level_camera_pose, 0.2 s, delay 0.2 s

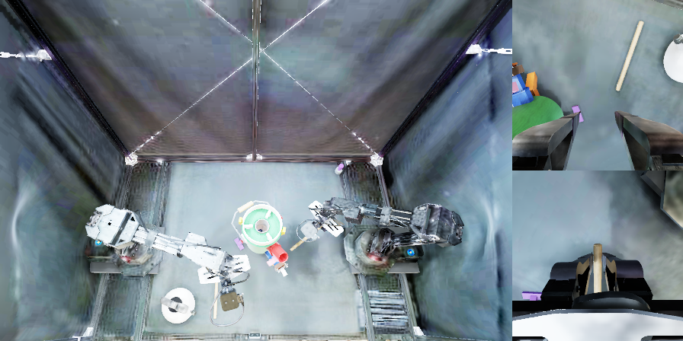R 275 1146 329, -3 100 -4, 60 -2 -80, 10. L -81 988 132, 3 100 -1, -96 3 -28, 34. Camera 1228, 1 89 45, 100 -1 0
R569786332497600496560498420010 L480747283503600499404503472034

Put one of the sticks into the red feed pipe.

R569762318482597483529489405000 L472771268501600500401501485035
